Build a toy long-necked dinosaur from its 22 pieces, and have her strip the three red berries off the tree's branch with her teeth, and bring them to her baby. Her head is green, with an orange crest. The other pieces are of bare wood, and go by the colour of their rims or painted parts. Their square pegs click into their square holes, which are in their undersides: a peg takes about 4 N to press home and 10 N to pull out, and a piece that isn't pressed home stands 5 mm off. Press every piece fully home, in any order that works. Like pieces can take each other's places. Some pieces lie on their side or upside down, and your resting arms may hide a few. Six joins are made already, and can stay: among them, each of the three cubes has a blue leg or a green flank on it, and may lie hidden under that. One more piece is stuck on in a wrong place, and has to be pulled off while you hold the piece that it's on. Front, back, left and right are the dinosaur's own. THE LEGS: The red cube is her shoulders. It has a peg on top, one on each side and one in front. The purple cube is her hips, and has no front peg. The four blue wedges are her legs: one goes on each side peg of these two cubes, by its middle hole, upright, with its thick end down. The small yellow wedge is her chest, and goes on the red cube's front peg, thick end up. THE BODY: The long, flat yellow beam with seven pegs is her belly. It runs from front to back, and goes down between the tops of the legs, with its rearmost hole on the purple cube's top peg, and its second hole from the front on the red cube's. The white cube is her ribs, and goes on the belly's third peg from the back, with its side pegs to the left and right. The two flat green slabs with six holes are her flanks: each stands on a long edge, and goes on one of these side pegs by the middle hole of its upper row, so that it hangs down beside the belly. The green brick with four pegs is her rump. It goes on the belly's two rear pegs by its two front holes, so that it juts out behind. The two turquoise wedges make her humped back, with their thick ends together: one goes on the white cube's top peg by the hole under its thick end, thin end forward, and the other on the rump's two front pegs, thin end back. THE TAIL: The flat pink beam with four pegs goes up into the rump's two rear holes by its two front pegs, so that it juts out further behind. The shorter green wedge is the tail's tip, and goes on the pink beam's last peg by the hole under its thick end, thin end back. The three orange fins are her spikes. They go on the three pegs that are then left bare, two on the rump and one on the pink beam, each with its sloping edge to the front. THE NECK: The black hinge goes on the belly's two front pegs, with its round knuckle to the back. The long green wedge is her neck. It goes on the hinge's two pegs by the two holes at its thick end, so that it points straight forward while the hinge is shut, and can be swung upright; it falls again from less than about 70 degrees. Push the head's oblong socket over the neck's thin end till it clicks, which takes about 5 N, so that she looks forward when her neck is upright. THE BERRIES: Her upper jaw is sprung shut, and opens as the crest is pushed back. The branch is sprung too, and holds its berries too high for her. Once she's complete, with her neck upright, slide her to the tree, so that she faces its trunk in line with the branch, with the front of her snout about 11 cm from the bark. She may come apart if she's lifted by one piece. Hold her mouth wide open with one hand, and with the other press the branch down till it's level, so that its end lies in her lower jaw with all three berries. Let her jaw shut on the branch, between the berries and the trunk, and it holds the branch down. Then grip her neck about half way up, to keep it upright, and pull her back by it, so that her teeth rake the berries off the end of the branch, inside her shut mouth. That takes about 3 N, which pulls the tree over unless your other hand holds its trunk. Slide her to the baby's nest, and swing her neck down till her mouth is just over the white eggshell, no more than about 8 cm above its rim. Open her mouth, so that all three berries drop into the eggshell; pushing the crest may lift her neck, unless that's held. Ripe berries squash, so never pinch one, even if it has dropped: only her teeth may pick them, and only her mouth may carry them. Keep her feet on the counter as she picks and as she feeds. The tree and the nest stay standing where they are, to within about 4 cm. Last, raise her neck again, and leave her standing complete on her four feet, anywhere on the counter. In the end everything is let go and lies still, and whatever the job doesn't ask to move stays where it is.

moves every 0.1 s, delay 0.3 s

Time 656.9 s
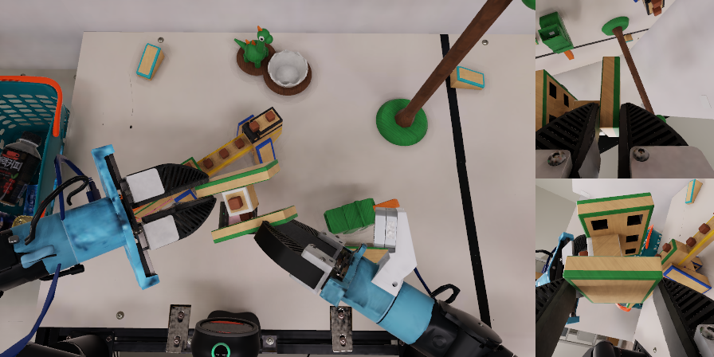C573 R500617270415507552527591532063 L484614283585536540474462589015

R498507501 L502500498
R498507501 L502500498
R498507501 L502500497
R497507501 L502500497
R498506500 L502501497
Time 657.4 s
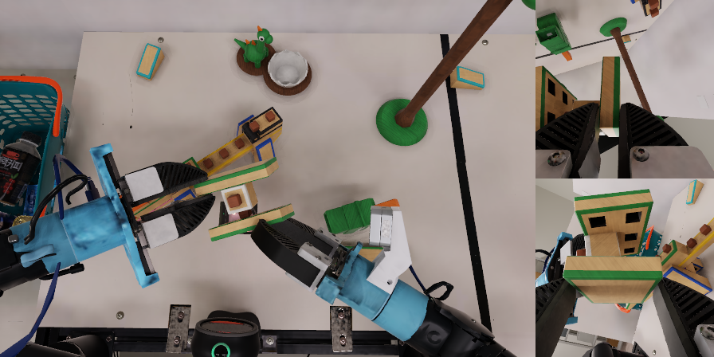C573 R499618271415506552527591533063 L483614284584536541473462589015

R499504500 L502500498
R500504500 L502500497
R500504500 L502500497
R499504500502500501490 L502500497
R499504501505500502490 L502500497
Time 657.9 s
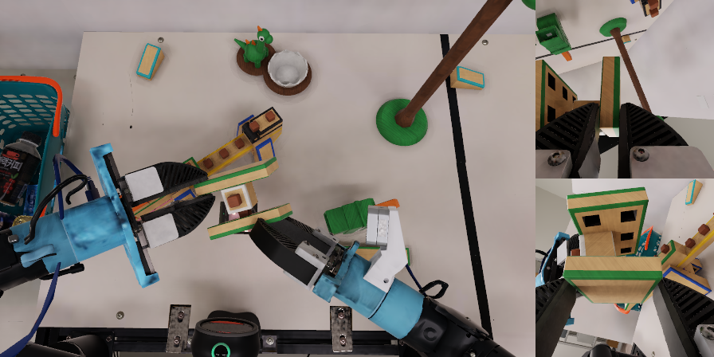C573 R499619271415506553526591533063 L483614284584536541473462589015

R500502501509499503490 L502500497
R500501502510499503490 L502500497
R501499502510499503490 L502500497
R501498502511500503490 L502500498
R501500502507500501490 L503500497
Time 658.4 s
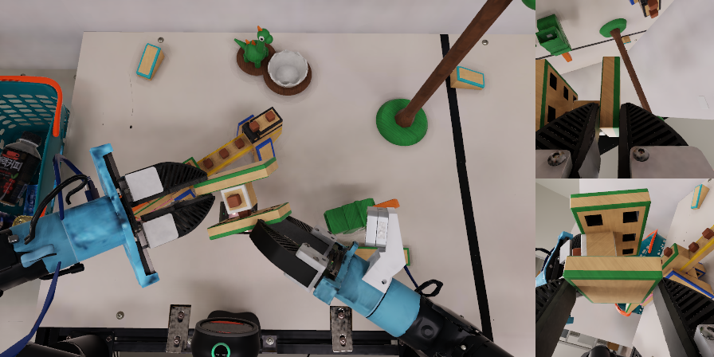C573 R499620272415498552523588541063 L483614284584536541473462588015

R501500501504500500490 L503500497
L502500497
L502500497
L502500497
L502500497
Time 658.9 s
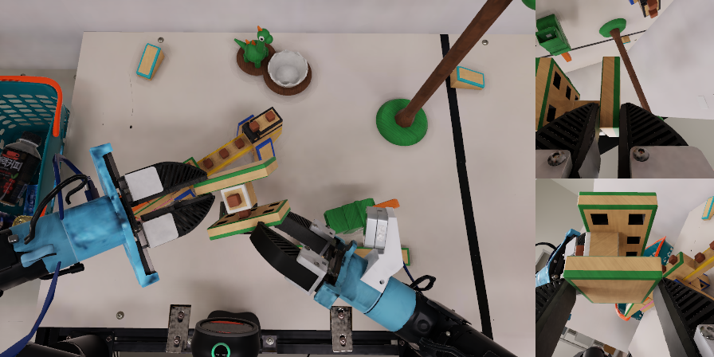C573 R499620272414493551522585548063 L483614284584536541473462588015

L502500497
L502500497
L502500497
L502500497
L502500498
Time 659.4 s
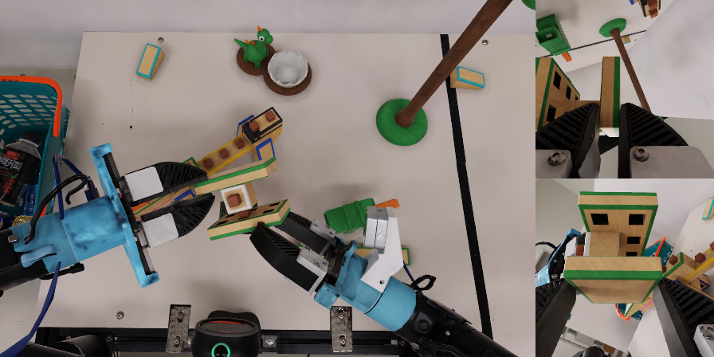C573 R499620272414493551522585548063 L483614284584536541473462588015

L502500498
L502500498
L502500498
L502500498
R501501496 L502500498
R503503492 L502500498
R505502487496500499490 L501500498
R507501484492500497490 L499500502
R507501486490500496490 L497500504
R505502491492500498490 L495500508501497501490
R504500492493500499490 L494501509501496501490
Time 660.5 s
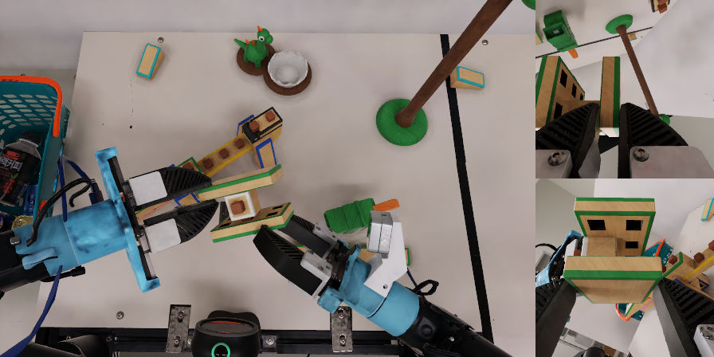C573 R500620270415495552523586546063 L485614281586536536477463590015

R503498491494500499490 L494501509501496501490
R503496490493499499490 L494500510501495501490
R503496490493499498490 L494500510501495501490
R503497489493499498490 L494500510501495501490
R501498490496499498490 L494500510501495501490
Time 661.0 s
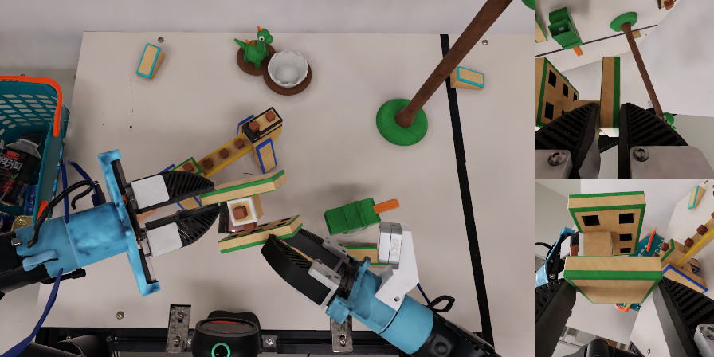C573 R503620267416502554526590536063 L485614281587535535478463590015

R501499494 L493500511502495501490
R500499496 L493500511502495501490
R499497496 L493500511502495501490
R499497496 L493500511502495501490
R499497496 L493501511502495501490
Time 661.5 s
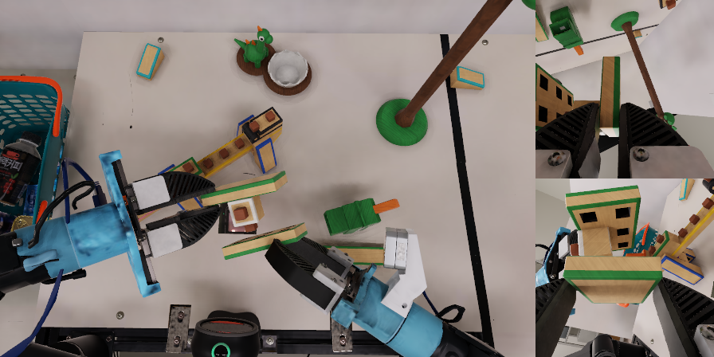C573 R504620265416508554528591530063 L486614280587535535478464591015

R499497496 L493500511502495501490
R499497496 L493500511502495501490
R499497496 L493501511501495501490
R499497496 L493501511501495501490
R499497496 L493500511502495501490
R499497496 L493500511502495501490
R499497496 L493501511501495501490
R499497496 L493500511501495501490
R499498497 L493500511502495501490
R499499498 L493500511502495501490
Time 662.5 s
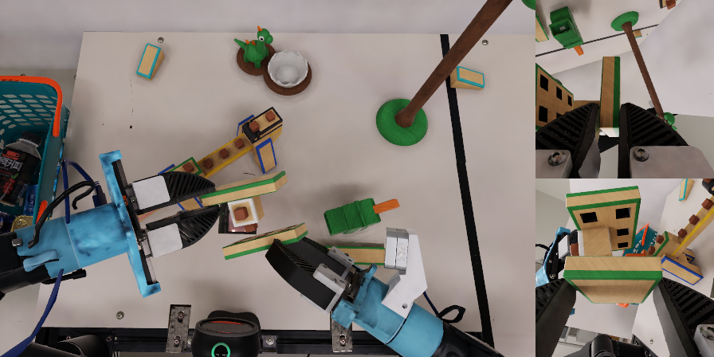C573 R504619265416507554527591531063 L486614280587535535478464591015

L493501511501495501490
L493500511501495501490
L493500511502495501490
R501498494500500500490 L493500511502495501490
R501499491499502499490 L493500511501495501490
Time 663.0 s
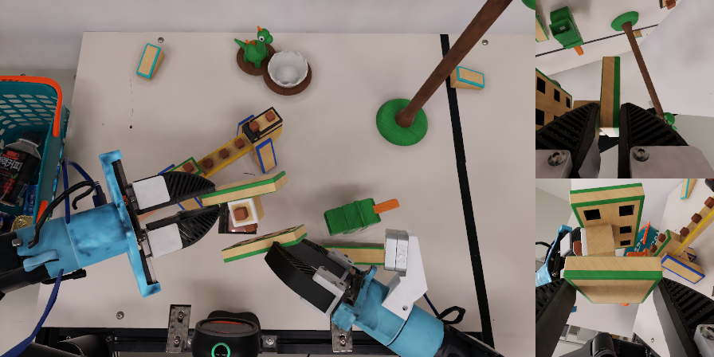C573 R504619264416507553527591531063 L486614280587535535478464591015

R500493489500502502490 L493500511501495501490
R502498491499504500490 L493500511501495501490
R505503496499506498490 L493500511502495501490
R507505502499506497490 L493500511502495501490
R506504505500505498490 L493500511502495501490
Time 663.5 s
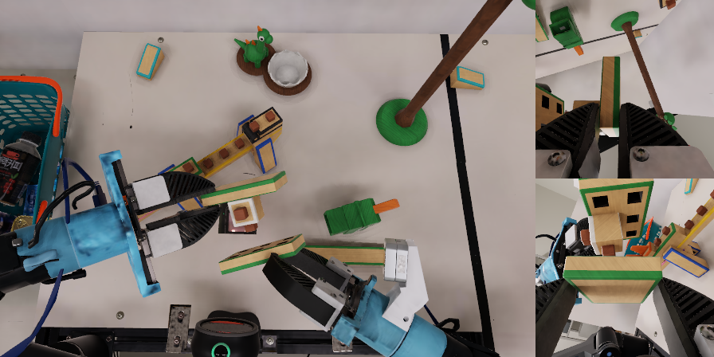C573 R503618259415507552526592530063 L486614280587535535478464591015

R503499505 L493501511501495501490
R501496504 L493500511501495501490
R500496504 L493500511502495501490
R499496505 L493500511502495501490
R497498504 L493500511501495501490
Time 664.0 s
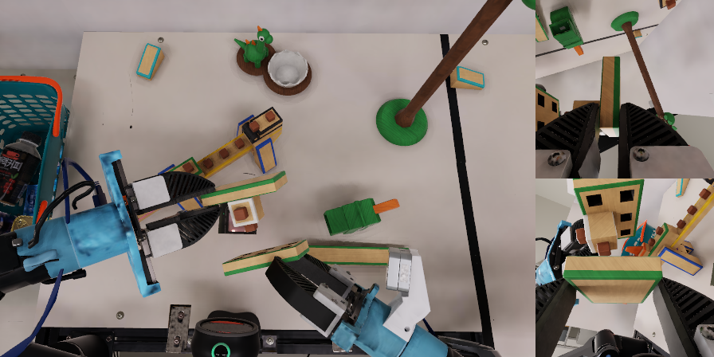C573 R504619260418509556529592528063 L486614280587535535478464591015

R497498503 L493501511501495501490
R496499503 L493500511501495501490
R496501503 L493500511502495501490
R496503504 L493500511502495501490
R496503504 L493500511501495501490
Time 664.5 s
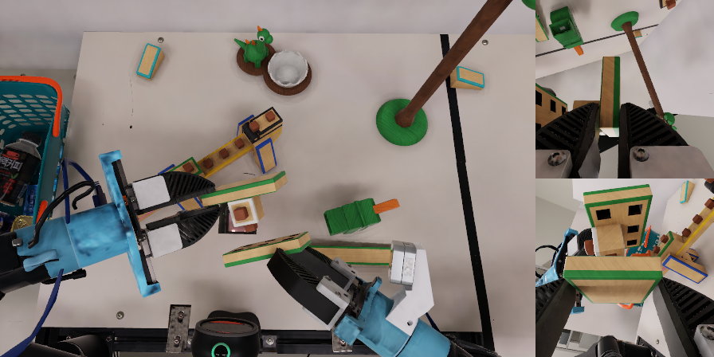C573 R504616262418506557527592529063 L486614280587535535478464591015

R496503505 L493500511501495501490
R496503505 L493500511501495501490
R496503505 L493500511502495501490
R496503504 L493500511502495501490
R497503504 L494500510502496501490
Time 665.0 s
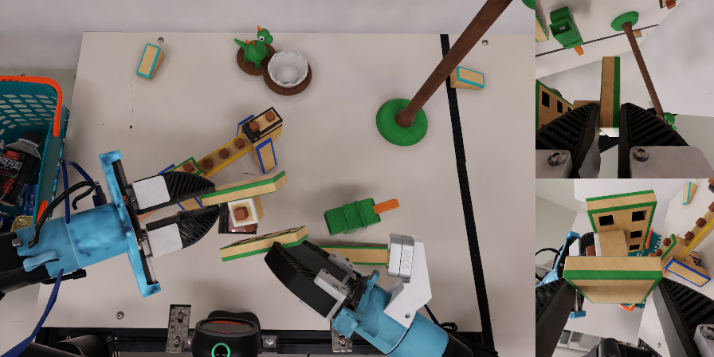C573 R503616264418506556527592530063 L486614280587535535478464591015

R498503504 L494500510501496501490
R497503505 L494500510501496501490
R496504506 L494500509501496501490
R496506505 L495500509502496501490
R497507504 L495500509501496501490
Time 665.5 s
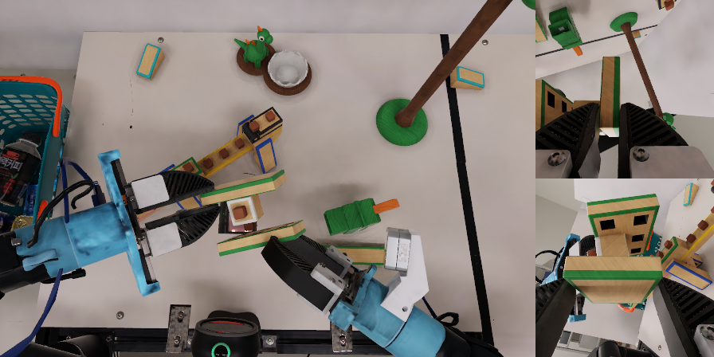C573 R503615266417506556527592530063 L485614281586536536478464590015

R497506503 L495500509501496501490
R498505503 L495500509501496501490
R498507502 L495500509502496501490
R498508502 L495500508502497501490
R498509502 L495500508502497501490
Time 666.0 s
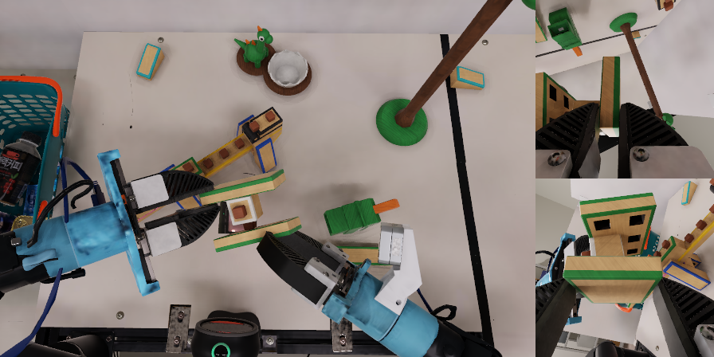C573 R501617267417507556528591529063 L485614281586536536477464590015

R498509502 L496500508501497501490
R497509501 L496500507501497501490
R497509501 L496500507501497501490
R498507501 L496500507501497501490
R500506501 L496500507501497501490
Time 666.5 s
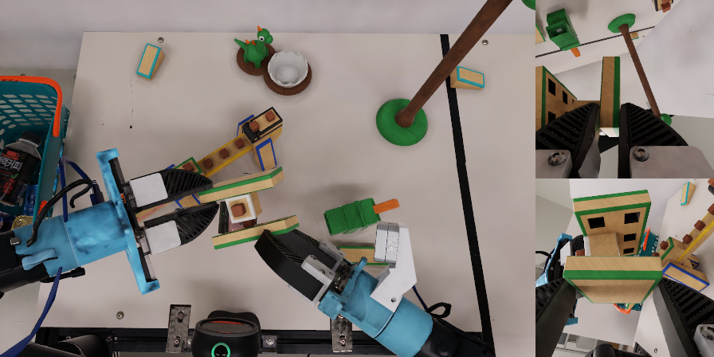C573 R501618268417507556528591530063 L485614281586536537477464590015

R500505500 L497500506501497501490
R500505500 L497500506501497501490
R500505501503500501490 L496500507502497501490
R500505502506500502490 L496500507502497501490
R500503502509499502490 L496500507501497501490
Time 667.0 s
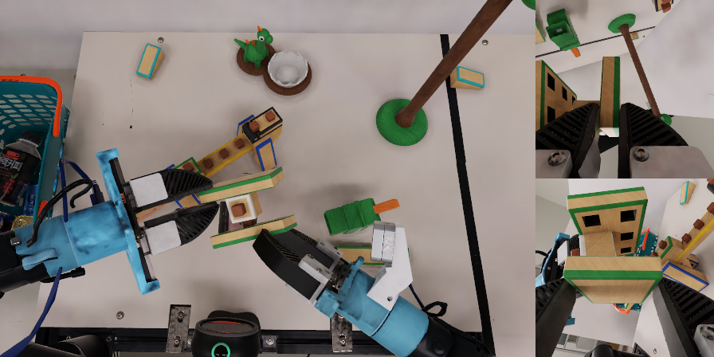C573 R500619268418507556528591529063 L485614281586536536477464590015

R500502501510499502490 L496499507501497501490
R501500501510499503490 L496499507501497501490
R501499502510499503490 L496499507501497501490
R501499501507499502490 L496499506502498501490
R501499501504499502490 L496500506502498501490
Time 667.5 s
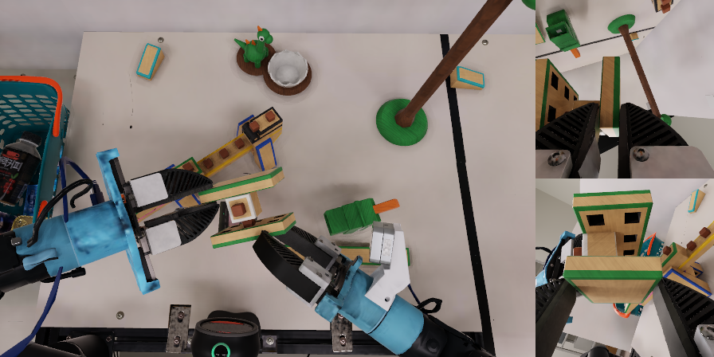C573 R500620268417499556525588540063 L485614281586536537477464590015

L497500506
L497500505
R501502500 L497500505
R501502500 L497500505
R501502500 L497500505
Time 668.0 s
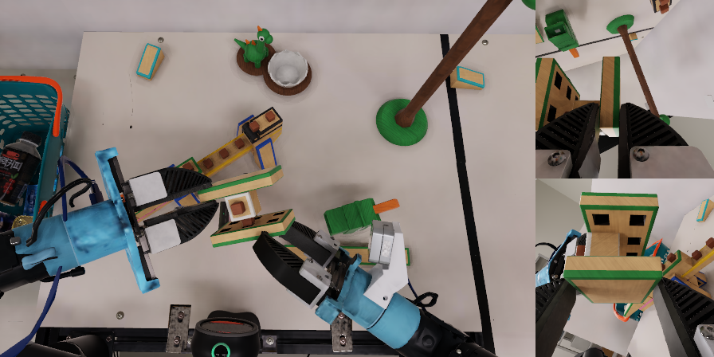C573 R500620269416494555524585546063 L485614282586536537476464590015

R501502500 L497500505
R501502500 L497500505
R501502500 L497500505
R501503500 L498500505
R500503500 L498500503
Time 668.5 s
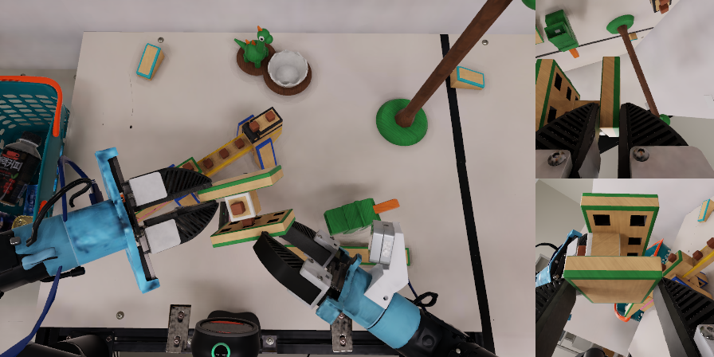C573 R500619269416494554524585546063 L485614282586536537476463590015

R500503500 L499500503
R500503500 L499500503
R501503499 L499500503
R501503499 L499500502
R500503500 L499500502
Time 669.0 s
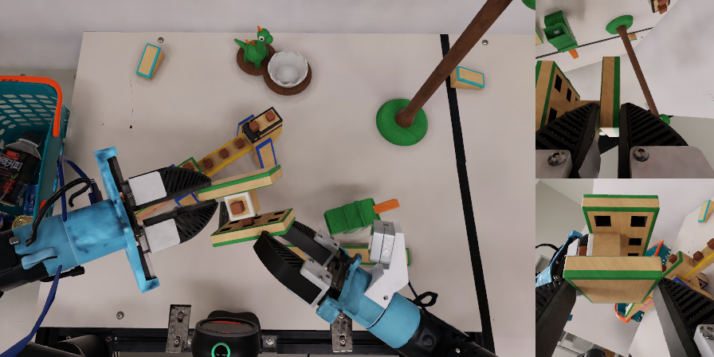C573 R500619269417493555523586546063 L484614282585536538476463590015

R501503500 L499500502
R501503499 L499500502
R500503499 L499500502
R500503499 L499500502
R501503500 L499500502
R501503500 L499500502
R500503499
R500503499 L499498505
R500503499 L498496508
R500503499 L499496507495498497490
R500503499 L500496503490497495490
R500503499 L501496499486497493490
R500503499 L503496497484497492490
R500502500 L503497496486498493490
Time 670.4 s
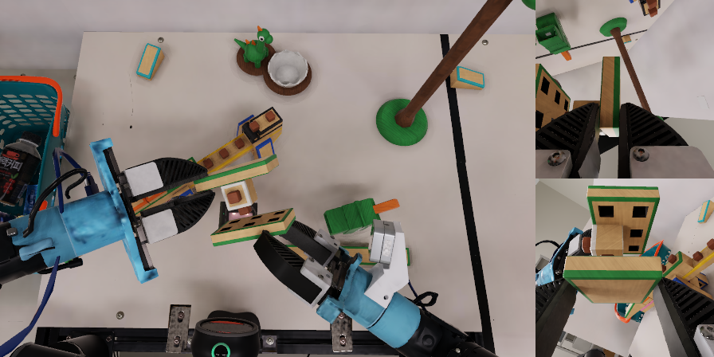C573 R500619269417493555523586546063 L483613286584536540471467590015

R500502500 L503498496488499494490
L503499495493500496490
L503500494496501497490
L502501494
L503502492
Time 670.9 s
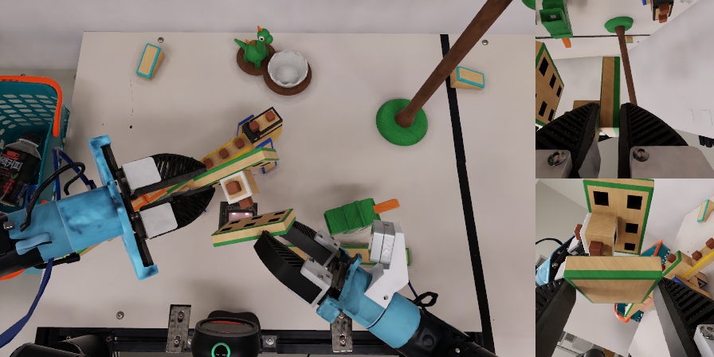C573 R500620269417494555524586546063 L483613286585535539465483592015

L503503491
L503503491
L503502491
L503501491
L503500492
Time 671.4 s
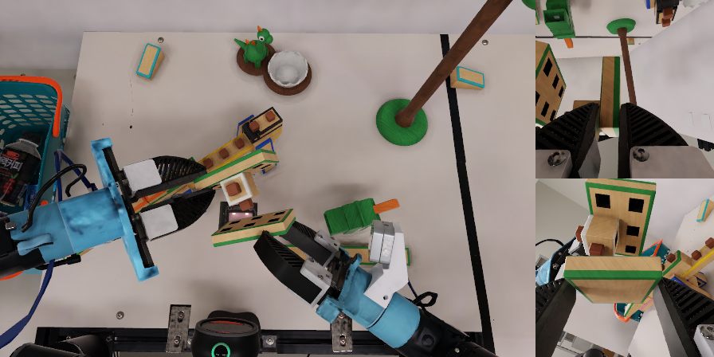C573 R500620269417494555524586546063 L483614285585536538465484593015

L502499494
L502499495
L502499496
L502498496
L502498496
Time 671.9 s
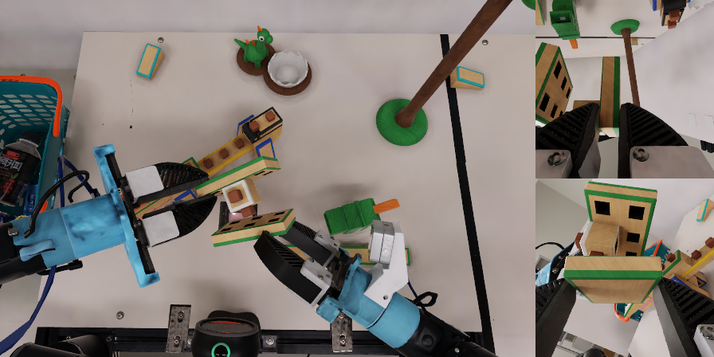C573 R500620269417494555524586546063 L484614283586535537466485593015

L502498496
L502498496
L502498496
L502498496
L502498496
L501499496
L501500498
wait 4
L500501498
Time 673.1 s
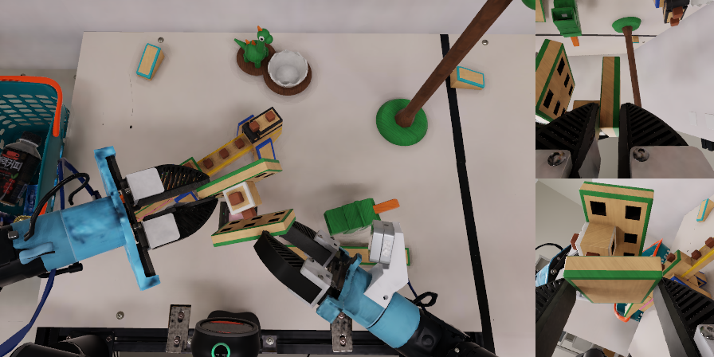C573 R500620269417494555524586546063 L484614283586535537466485593015

L501502497
L501502496
L501502496
L501502496499499500490
L501502497
L500503496
L500504495
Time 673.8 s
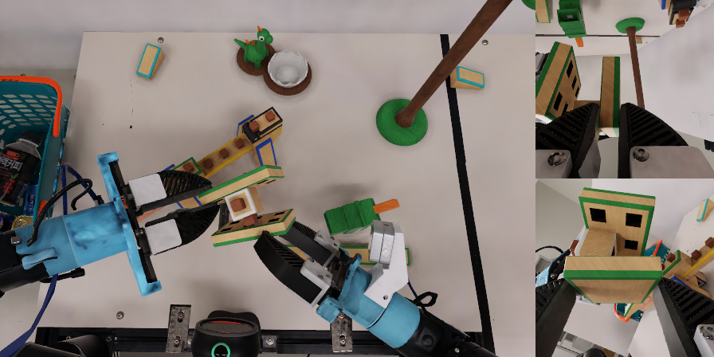C573 R500620269417494555524586546063 L485615281587535536467485593015

L499505496
L499506497
L499506498
L498507499
L498507500
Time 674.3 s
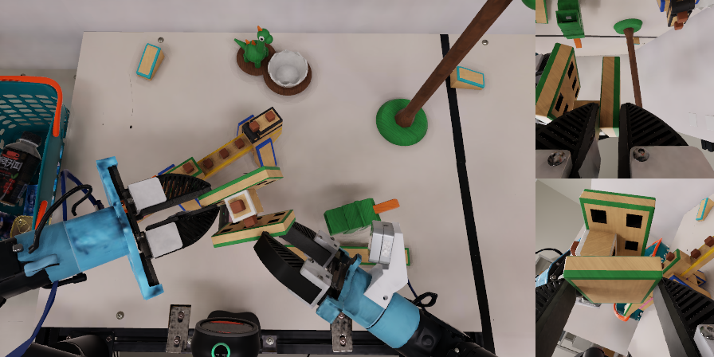C573 R500620269416494555524586545063 L484616281586534538465486593015

L498506500
L498506500
L498506500
L499507500
L499508500
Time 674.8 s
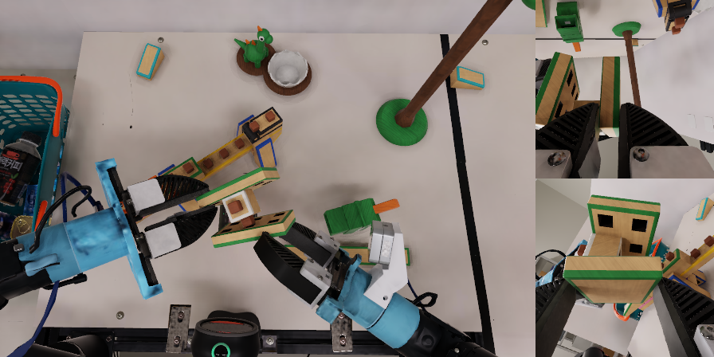C573 R500621269416494555524586545063 L483617281586534538465485592015

L499507500
L499507499
L500505498
L501504498
L502501498502503502490
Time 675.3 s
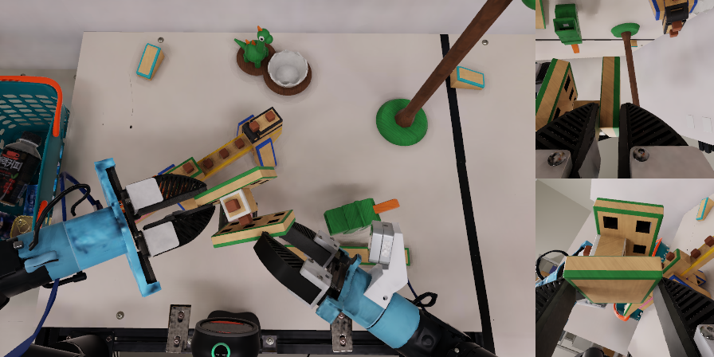C573 R500620269416494555524586546063 L482619282586534539464485592015

L503500498506505504490
L504497498509507506490
L505493498512508507490
L506492497513508507490
L507492496513508508490
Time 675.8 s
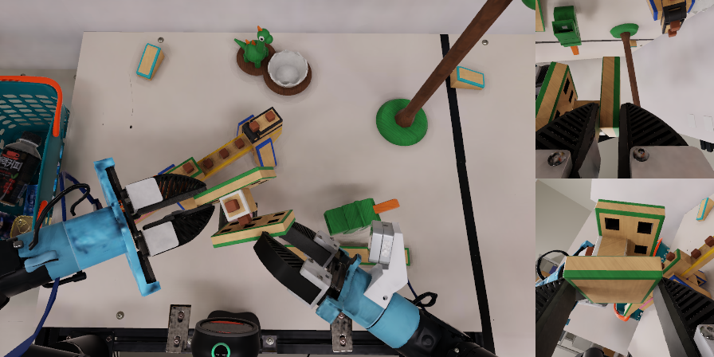C573 R500620269416494554524586546063 L483618282586534539466480592015

L505495496509506506490
L504498496505505504490
L502499496502504502490
L502500495501503502490
L502500495501503501490
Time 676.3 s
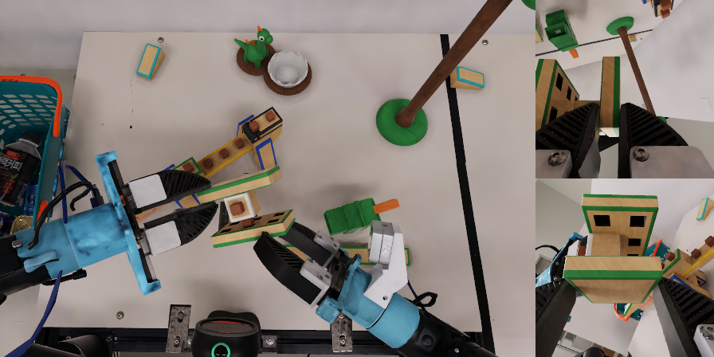C573 R500620269416494554524586546063 L484615282585535538474465590015

L502500496501503501490
L502500496501503501490
L502500495501503501490
L502500495500503501490
L502500496500503501490
L502500496500503501490
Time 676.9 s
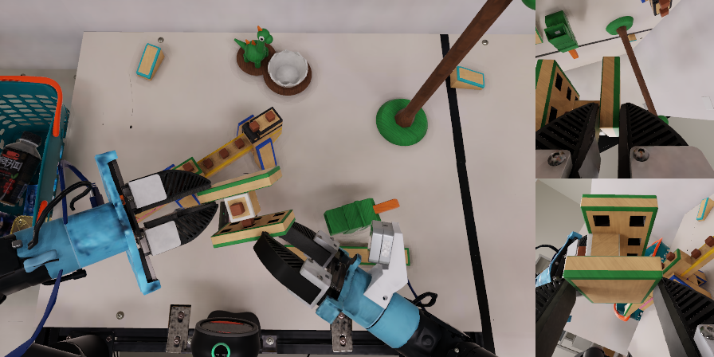C573 R500620269416494554524586546063 L484615282585535538475464590015

L502500495500503501490
L502500495500503501490
L502500495500503501490
L502500496500503501490
L501499499500503501490
L500497502
L500497505
L499498506
L499499504494498498490
L500499501488496494490
L499503499483494492490
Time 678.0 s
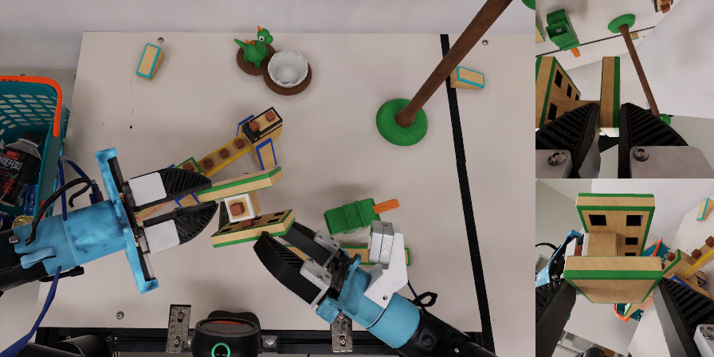C573 R500620269416494554524586546063 L484614282586536536477464590015

L498506498482493492490
L499506499486494493490
L499504500491496496490
L499501501496498498490
hold
